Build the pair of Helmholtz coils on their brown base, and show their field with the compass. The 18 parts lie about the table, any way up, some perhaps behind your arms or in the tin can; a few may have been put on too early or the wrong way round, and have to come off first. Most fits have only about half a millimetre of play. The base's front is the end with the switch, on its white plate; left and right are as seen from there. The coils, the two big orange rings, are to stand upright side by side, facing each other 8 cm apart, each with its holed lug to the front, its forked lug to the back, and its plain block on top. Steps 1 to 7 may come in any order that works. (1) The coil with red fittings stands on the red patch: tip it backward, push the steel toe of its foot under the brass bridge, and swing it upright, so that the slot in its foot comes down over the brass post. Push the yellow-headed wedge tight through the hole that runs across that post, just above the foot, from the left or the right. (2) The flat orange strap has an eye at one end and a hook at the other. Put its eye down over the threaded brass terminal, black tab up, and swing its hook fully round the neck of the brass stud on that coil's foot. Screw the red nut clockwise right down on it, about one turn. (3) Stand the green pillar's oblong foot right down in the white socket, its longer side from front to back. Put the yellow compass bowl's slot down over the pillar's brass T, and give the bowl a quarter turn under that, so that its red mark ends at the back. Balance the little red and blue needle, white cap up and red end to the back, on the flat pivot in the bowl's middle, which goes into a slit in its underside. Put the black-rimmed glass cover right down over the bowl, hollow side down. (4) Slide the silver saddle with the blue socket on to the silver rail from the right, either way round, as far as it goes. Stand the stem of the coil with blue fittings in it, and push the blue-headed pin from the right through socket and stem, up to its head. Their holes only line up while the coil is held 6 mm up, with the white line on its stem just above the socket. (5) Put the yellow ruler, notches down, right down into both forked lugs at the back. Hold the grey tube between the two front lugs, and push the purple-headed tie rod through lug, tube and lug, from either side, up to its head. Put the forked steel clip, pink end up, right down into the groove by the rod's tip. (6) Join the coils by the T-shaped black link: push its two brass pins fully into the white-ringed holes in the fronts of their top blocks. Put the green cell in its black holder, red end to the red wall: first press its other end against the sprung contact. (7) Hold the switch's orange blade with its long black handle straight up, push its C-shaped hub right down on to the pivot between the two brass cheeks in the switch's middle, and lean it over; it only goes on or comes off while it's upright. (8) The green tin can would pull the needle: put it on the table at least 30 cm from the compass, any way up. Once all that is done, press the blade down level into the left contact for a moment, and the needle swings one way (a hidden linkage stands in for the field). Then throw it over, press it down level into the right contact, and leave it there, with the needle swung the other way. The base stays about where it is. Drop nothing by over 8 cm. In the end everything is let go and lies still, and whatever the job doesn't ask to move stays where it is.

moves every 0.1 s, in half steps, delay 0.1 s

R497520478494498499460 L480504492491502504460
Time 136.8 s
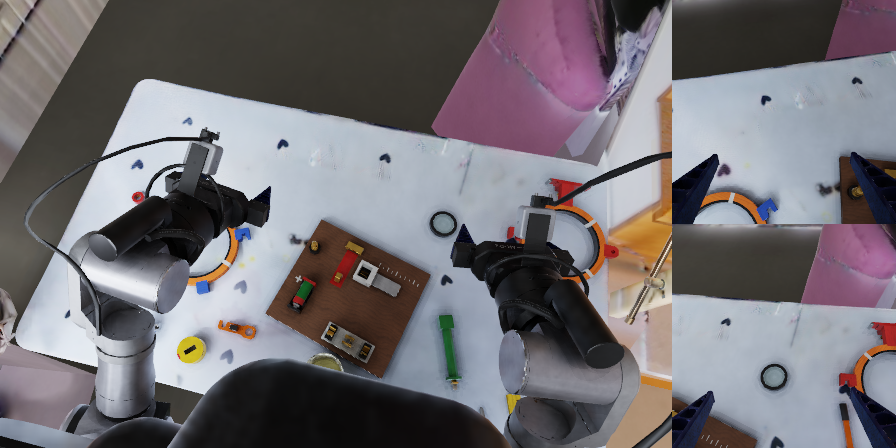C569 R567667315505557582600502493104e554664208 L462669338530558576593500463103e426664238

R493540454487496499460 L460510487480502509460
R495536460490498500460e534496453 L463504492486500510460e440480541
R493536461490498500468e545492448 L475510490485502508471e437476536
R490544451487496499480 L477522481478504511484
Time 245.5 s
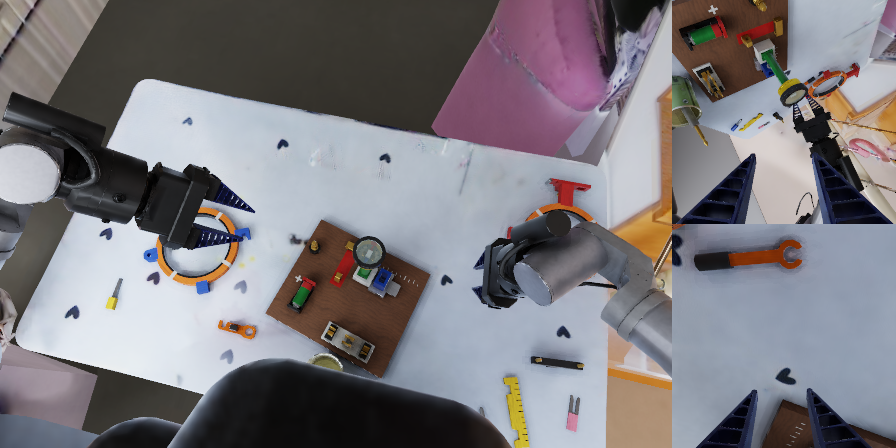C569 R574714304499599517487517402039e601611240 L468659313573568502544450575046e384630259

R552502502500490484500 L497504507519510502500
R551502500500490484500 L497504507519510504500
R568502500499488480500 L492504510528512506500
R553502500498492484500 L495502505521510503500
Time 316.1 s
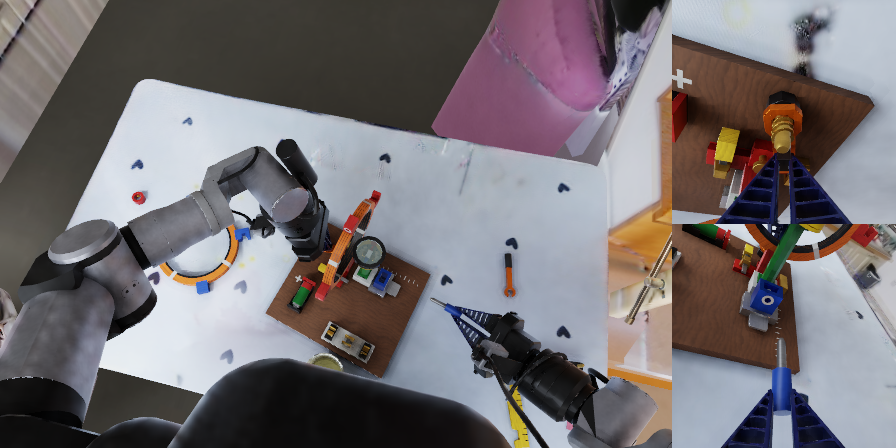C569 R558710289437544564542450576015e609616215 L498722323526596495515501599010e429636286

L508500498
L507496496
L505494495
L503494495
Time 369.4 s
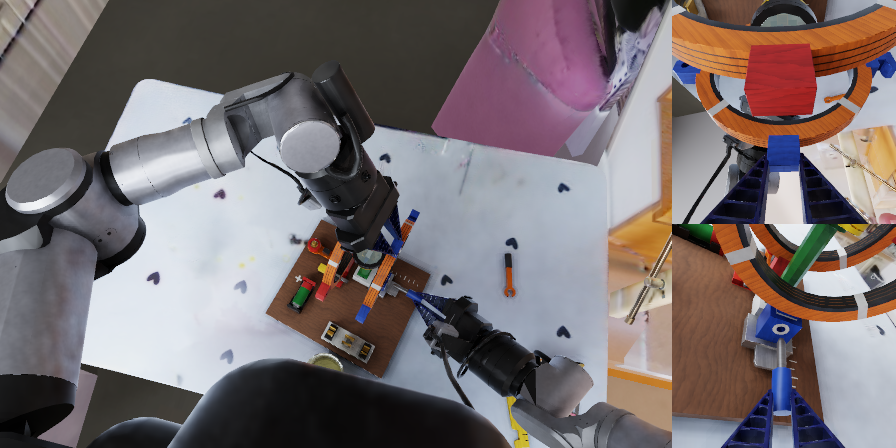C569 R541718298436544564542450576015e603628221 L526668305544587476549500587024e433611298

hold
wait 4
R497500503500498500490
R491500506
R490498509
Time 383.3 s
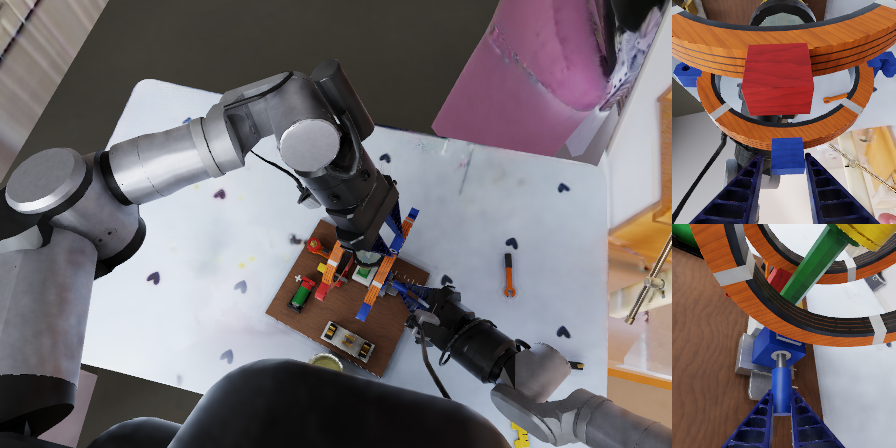C569 R534719303437545563541450576015e600632223 L526668305544587476549500587034e433611298

R500500500
hold
hold
hold
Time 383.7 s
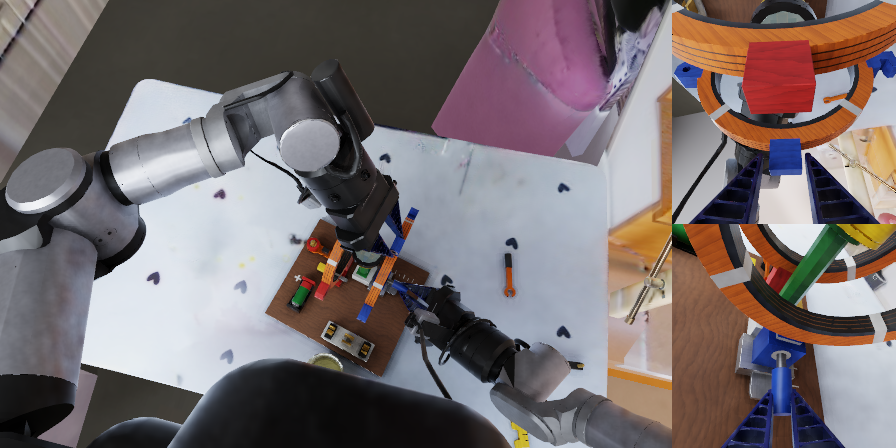C569 R534719303437544563541450576015e600632223 L526668305544587476549500587034e433611298

hold
R499500496
R498500492
R498500492
R499500494
R499500494
R499500494
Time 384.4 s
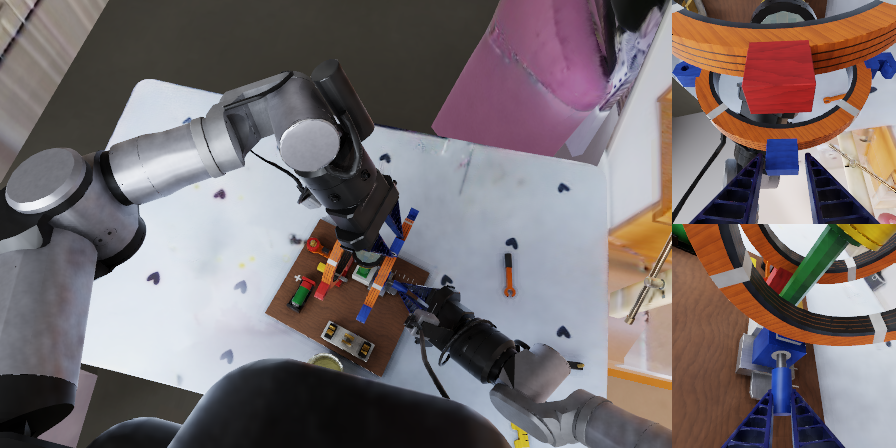C569 R534719302437544564541450576015e600632223 L526668305544587476549500587034e433611298

R499500494
R499500494
R499500494
R499500496
hold
R494502499
R490502502
R488502503
R488500503
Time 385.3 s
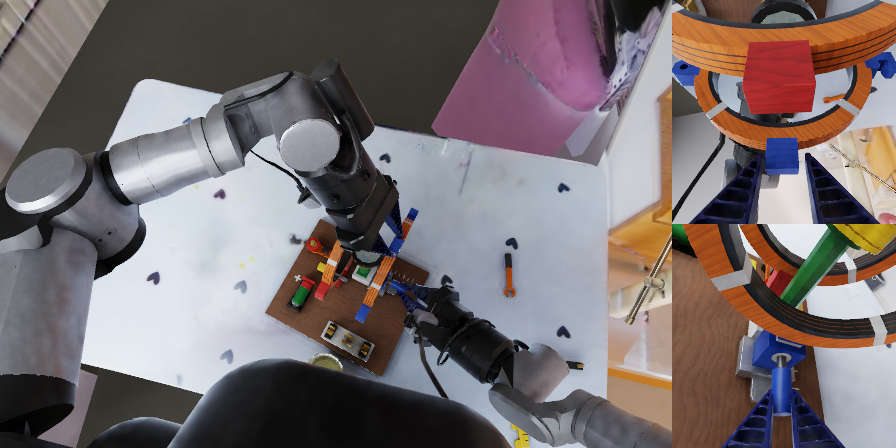C569 R534719303437544564541450576015e600632223 L526668305544587476549500587034e433611298

R484494502500498502490
R500500500500500500490
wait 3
R494500501
R493500504
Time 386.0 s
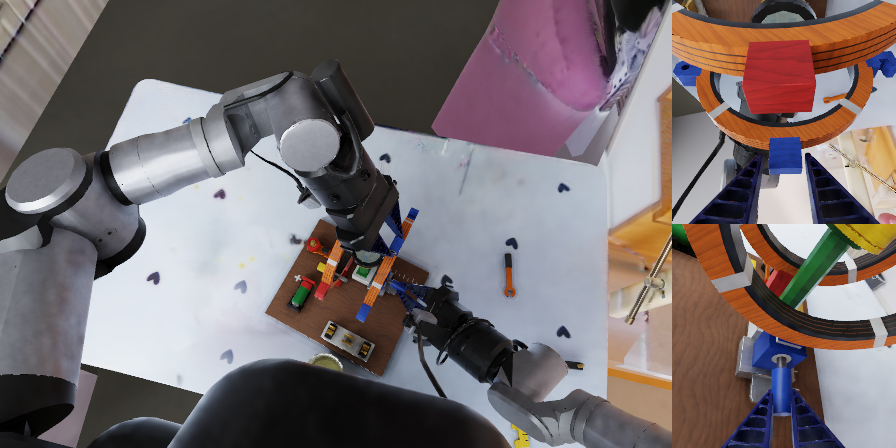C569 R533719303437545564541449576015e600632223 L526668305544587476549500587034e433611298

R489500505
R500500500
R500500500
hold
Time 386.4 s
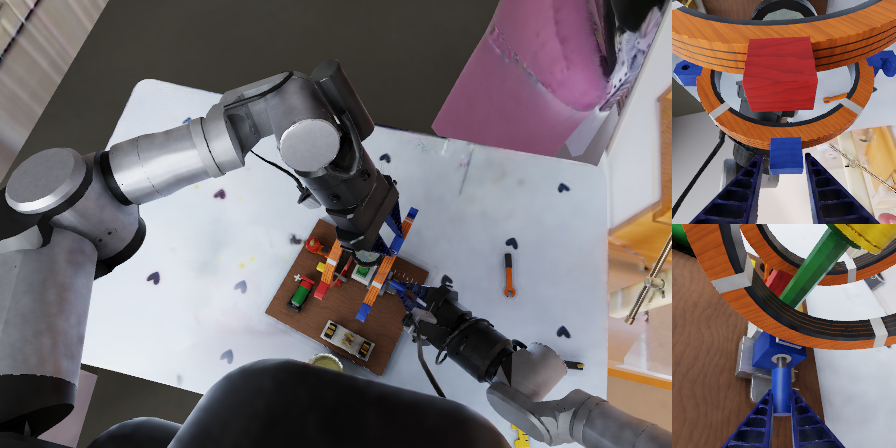C569 R533719303437544564542450576015e599633223 L526668305544587476549500587034e433611298

hold
hold
R500504498
R501510496
R501510496
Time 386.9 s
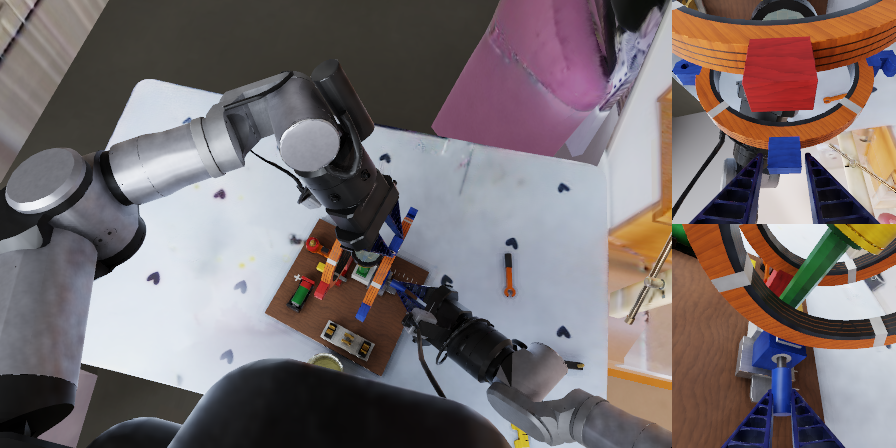C569 R533719303437544564542449576015e599633223 L526668305544587476549500587034e433611298

R501508496
R501508496
R501508496
R500500500500500500490
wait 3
R496504499
R492506500496500499490
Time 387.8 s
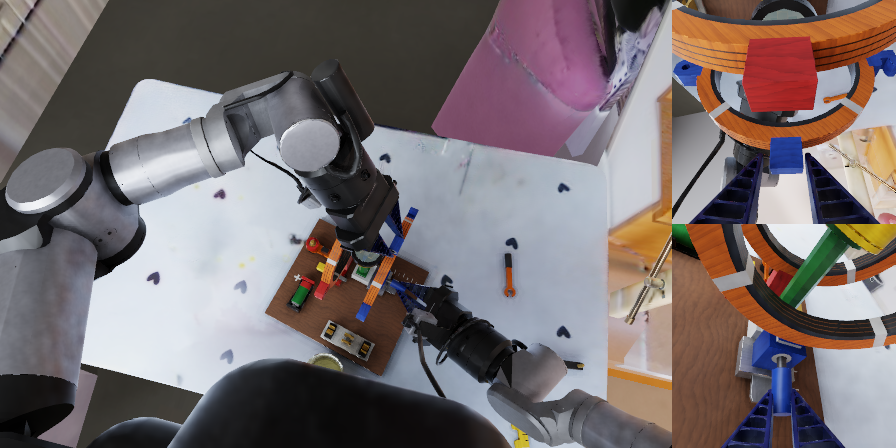C569 R533719303437543564541449575015e599633223 L526668305544587476549500587034e433611298

R490506500
R500500500500500500490
R500500500
hold
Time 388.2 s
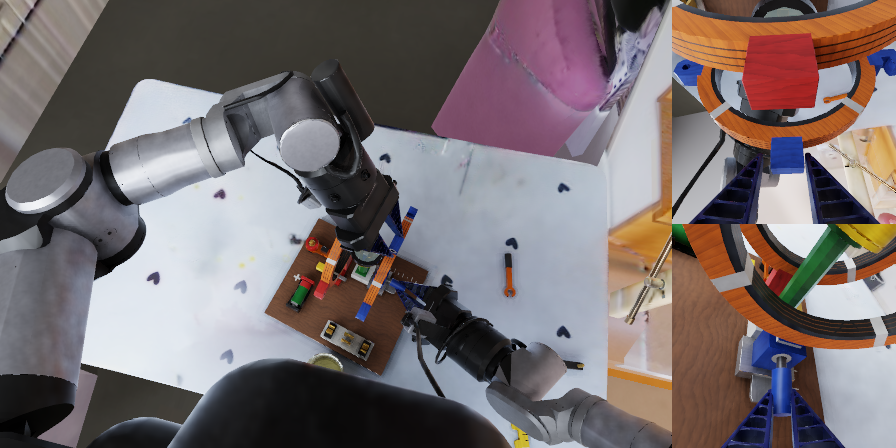C569 R533719304437544564542449575015e599633223 L526668305544587476549500587034e433611298

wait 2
R496500501
R495500503
R491500504
R500500500
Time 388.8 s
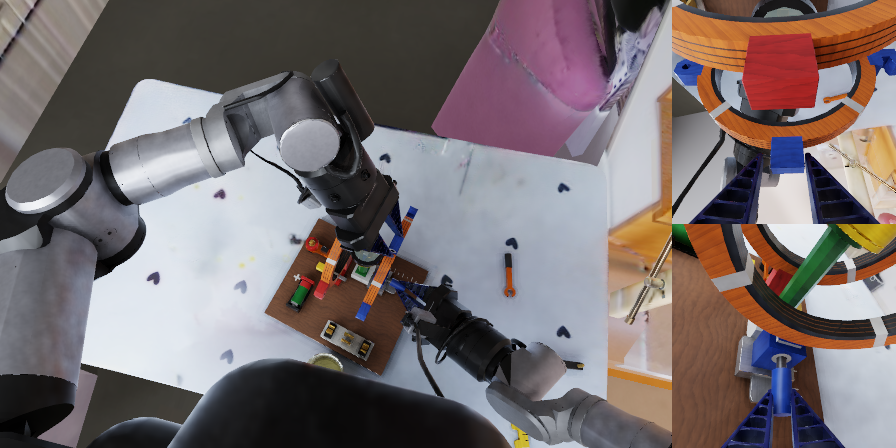C569 R533719304437544564541449575015e599633223 L526668305544587476549500587034e433611298

R500500500
hold
hold
hold
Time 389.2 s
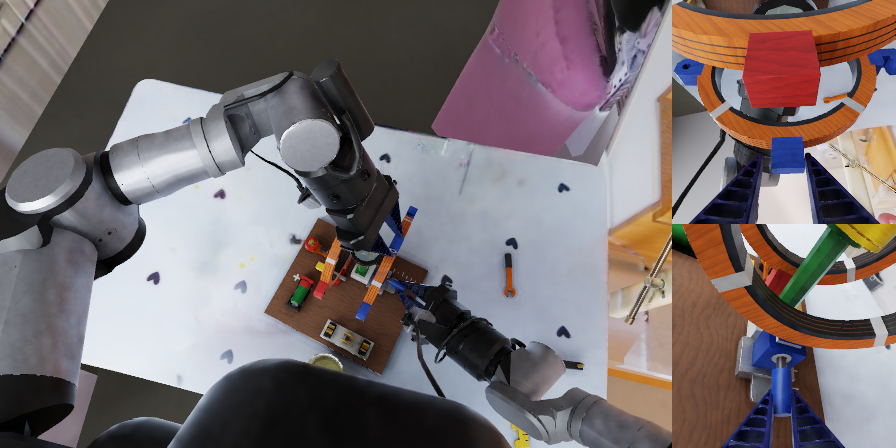C569 R533719304437544564542449575015e599633223 L526668305544587476549500587034e433610298

R500500500500500498514 L491482506
R500500500500500498509 L486468511
R500500500500500500506 L487468513
R505506495 L490476509
R505506497 L489480507
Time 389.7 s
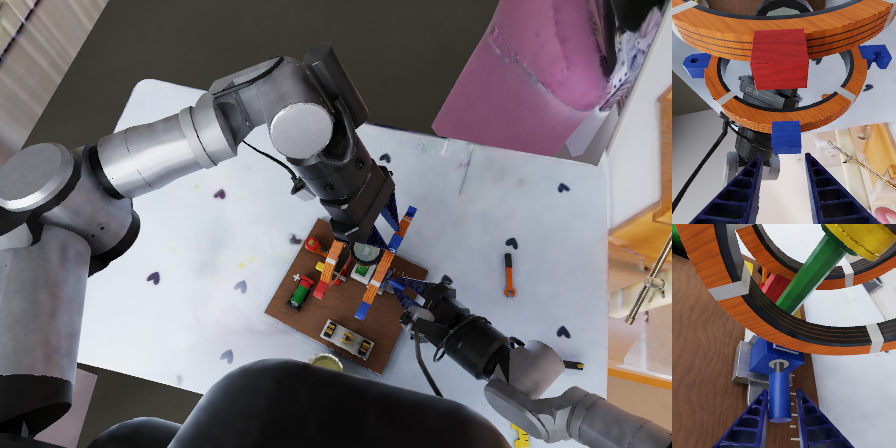C569 R532719304437543564541449575023e599633223 L523662307544587476549500587034e432608298

R506504499 L491480504
R506504499 L490484502
R503504497 L492486502
R505504497 L494488501
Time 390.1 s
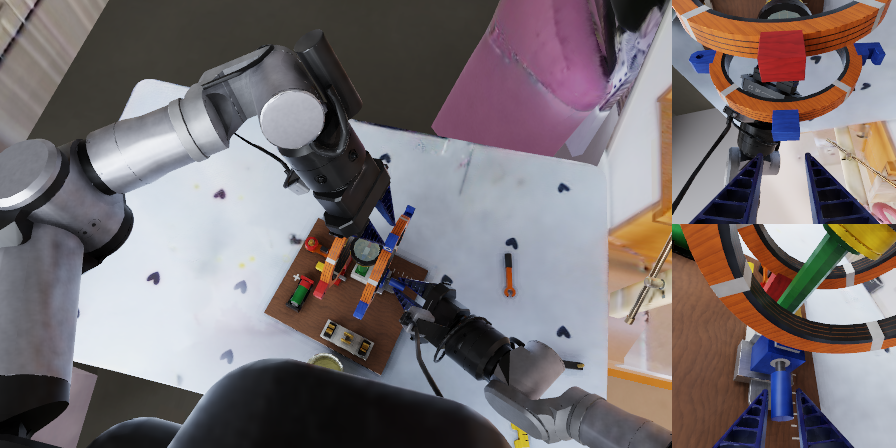C569 R532719304437543564541449575023e599633223 L522659308544587476549500587034e430607298

R505504497 L494488501
R505504497 L494488501
R505504497 L495488503
R505506497 L498492500
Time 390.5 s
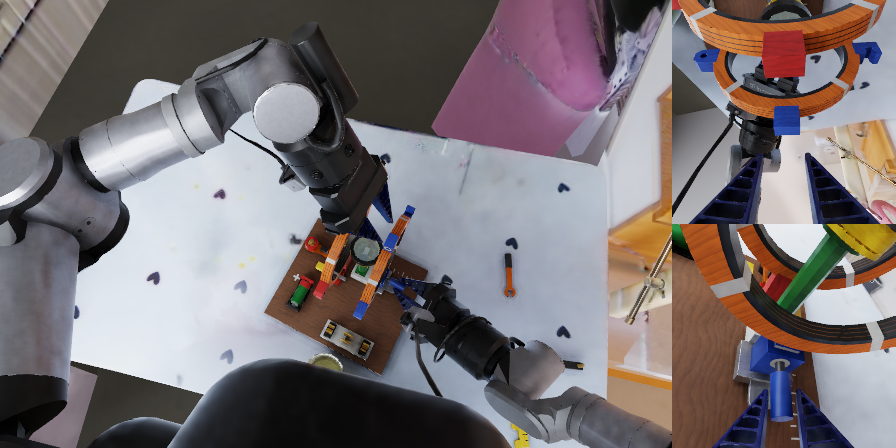C569 R532719304437543564541449575023e599633223 L521657308544587476549500587034e430606298

R503504497
R502504500
hold
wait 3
R501502498500500500478
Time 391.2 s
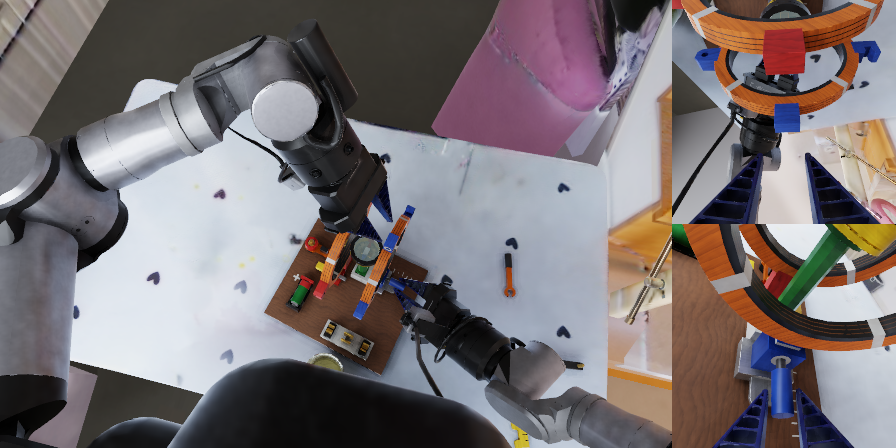C569 R533719304437544564541449575023e599633223 L520657308544587476549500587034e429605298

R501500498500500500478
R500500500500500500487
R500500500500500500487
R500500500500500500487
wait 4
R498500500
R497500503
R495500503
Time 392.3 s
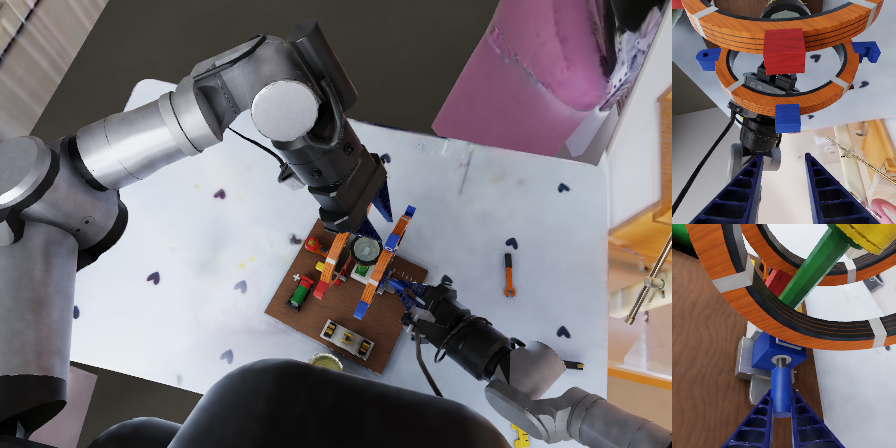C569 R532719304437544564541449575014e599633223 L520657308544587476549500587034e429605298

R493500504
R500500500
R500500500
hold
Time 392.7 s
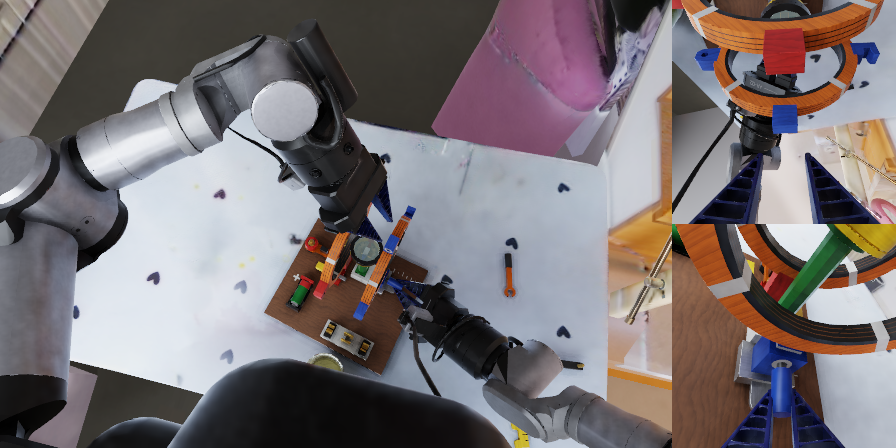C569 R532719304437544564541449576015e598634224 L520657308544587476549500587034e429605298

hold
hold
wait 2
R498500500
R497500503
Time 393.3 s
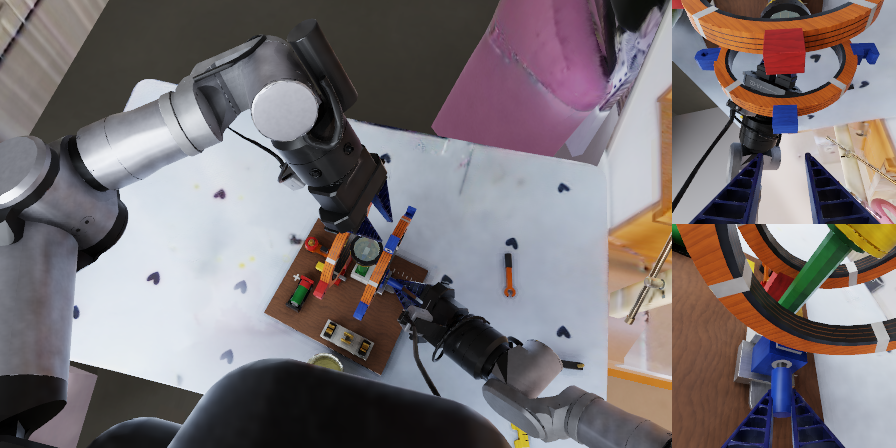C569 R532719305437544564541449575015e598634224 L520657308544587476549500587034e429605298

R495500503
R495500503
R497500503
R496500501
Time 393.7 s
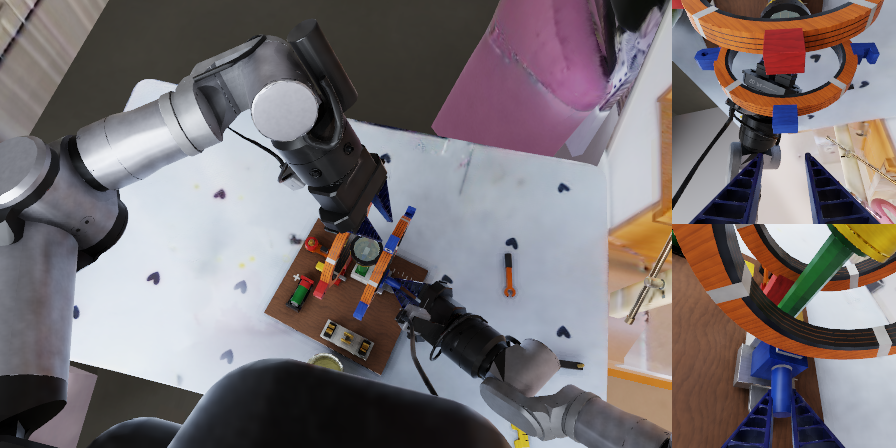C569 R531719305437544564541449575015e598634224 L520657308544587476549500587034e429605298

R497500503
R495500503
R496500501
R500500500
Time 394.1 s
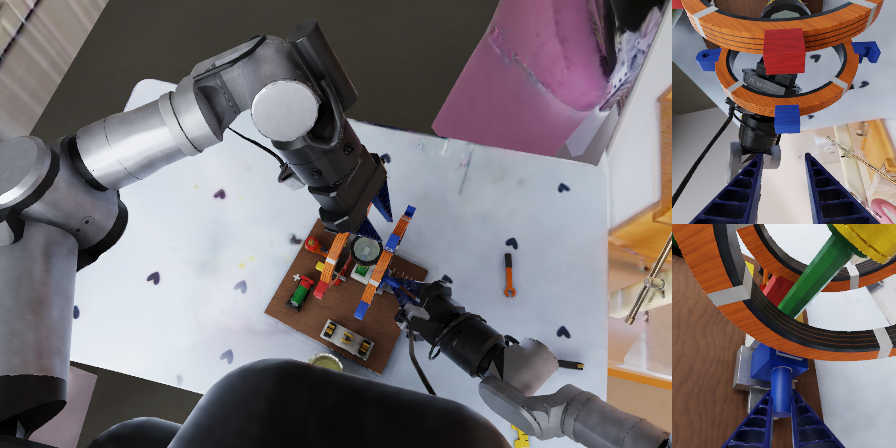C569 R530719305437544564541449575015e598634224 L520657308544587476549500587034e429605298

hold
hold
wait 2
R500500500500500500514 L496502499500500500495
R500500500500500500514 L491502498500502498495
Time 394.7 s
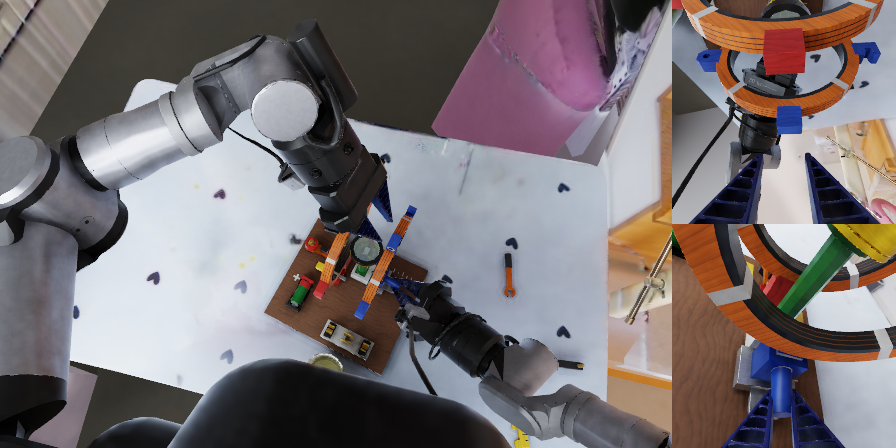C569 R530719305437544564541449575016e599634223 L520657308544587476549499587033e429605298

R512480481500500500511 L486502495499502496500
R524462461 L486502493501502496500
R519474469 L491504496
R508478482493510512506 L491504496500504498500
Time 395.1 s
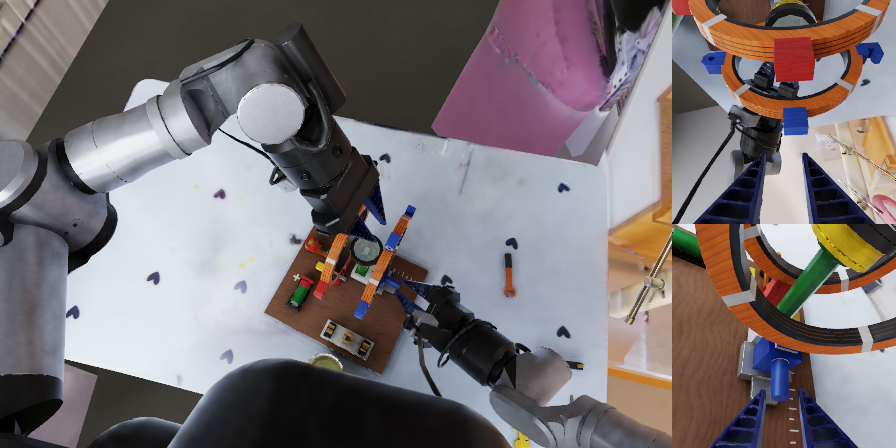C569 R534715301437544564541449575027e602631219 L518657307546586476550498587030e425606298

R509474486487518522506 L488504495499504496500
R512478489483522525500 L482504492499504496500
R505482495481522525500 L481504490501504496500
R503484497482524527500 L482502492501504494500
